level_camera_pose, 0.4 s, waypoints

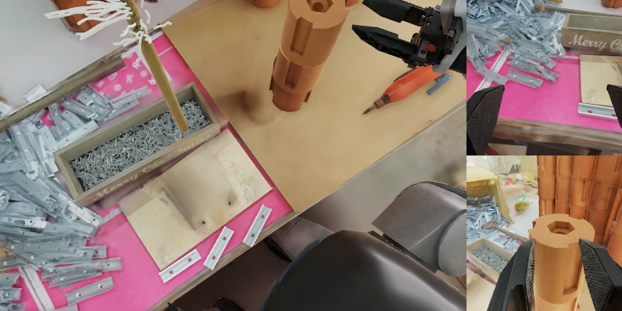R 161 441 297, -91 3 41, 41 1 91, 34. L -117 631 -78, -67 31 68, 71 2 70, 82. Camera 756, 0 96 27, 100 0 0
R540610324409503541541501591034 L471658230433531568571502570082

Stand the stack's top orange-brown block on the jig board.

R532622331409506542542501591082
